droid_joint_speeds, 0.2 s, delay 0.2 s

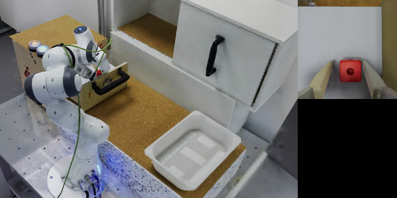R joints 15 -33 28 -149 3 134 85, 342 278 132, 34 1 -94, 1 -100 -1, 55. Camera -621 -874 1257, 58 47 -66, 67 -74 6

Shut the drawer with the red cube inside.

[0.00, -0.01, 0.00, 0.00, 0.01, -0.01, 0.00, 0.30]
